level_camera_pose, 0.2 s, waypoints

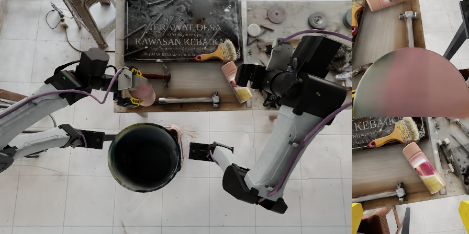R 277 493 186, 5 88 48, 99 1 -12, 94. L -111 621 176, 81 58 0, 1 -1 -100, 86. Camera 817, 4 99 11, 100 -4 0
R569623297505588548599501488094 L472655294581558500501499400086

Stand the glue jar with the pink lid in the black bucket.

L475647290581558494492500400045
